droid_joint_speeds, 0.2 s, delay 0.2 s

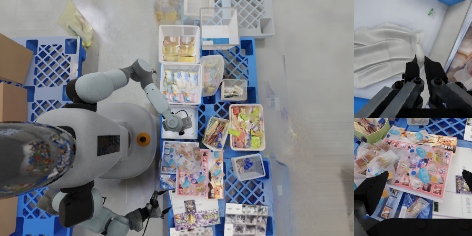R joints -108 82 73 136 11 -34 -45, 294 -338 280, 78 19 -60, 24 -97 0, 92. L joints 31 -58 28 -105 -121 14 -80, 387 60 103, 18 -12 -98, 28 -94 17, 9. Camera 346 40 1207, 0 10 -99, 100 -2 0

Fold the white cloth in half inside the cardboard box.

[0.00, 0.00, 0.00, 0.00, 0.00, 0.00, 0.00, 0.00, 0.01, 0.19, 0.04, -0.06, -0.05, -0.25, -0.27, 1.00]
